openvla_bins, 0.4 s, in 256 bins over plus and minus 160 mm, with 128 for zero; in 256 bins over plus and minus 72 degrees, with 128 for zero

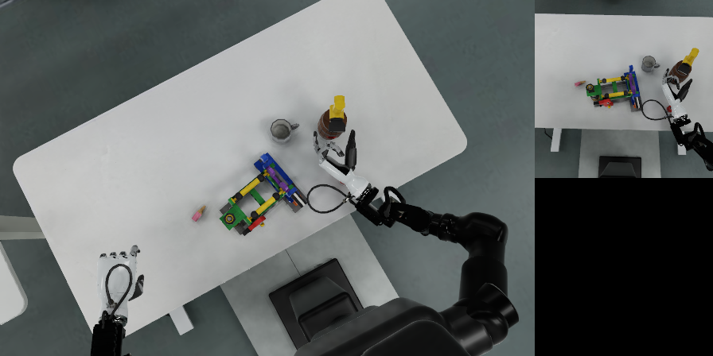R 179 -122 1297, 2 -90 44, -100 -2 0, 83, tips -69 109 186, -57 204 189, -65 125 143, -84 131 131, -103 137 120. L -293 200 1124, 31 -11 94, -14 -99 -7, 52, tips 38 104 195, 40 187 209, 45 124 155, 66 127 146, 87 134 139. Camera 1395, 0 -11 -99

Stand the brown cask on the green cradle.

129 122 141 128 128 127 249 128 128 128 128 128 128 128 128 128 128 128 128 128 128 128 128 128 128 128 128 128 156 128 128 128 128 128 128 128 128 128 128 128 128 128 128 128
